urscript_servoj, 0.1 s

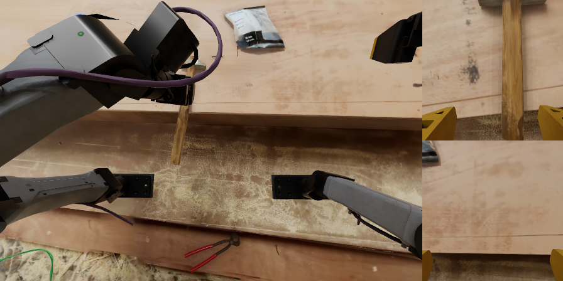R joints -13 78 98 -83 -5 -11, 278 -358 348, 47 -1 -88, 0 -100 1, 93. L joints -46 88 80 -65 -15 -36, 260 101 228, 38 -3 -92, -13 -99 -2, 61. Camera 59 -3 616, 17 1 -98, 1 -100 -1
servoj([-0.2198, 1.3532, 1.7063, -1.4444, -0.0888, -0.1990]) # right
rq_move(0) # right
servoj([-0.7991, 1.5361, 1.4001, -1.1289, -0.2535, -0.6324]) # left
rq_move(87) # left

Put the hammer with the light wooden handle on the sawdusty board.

servoj([-0.8276, 1.5625, 1.4329, -1.1204, -0.2798, -0.6728]) # left
rq_move(91) # left
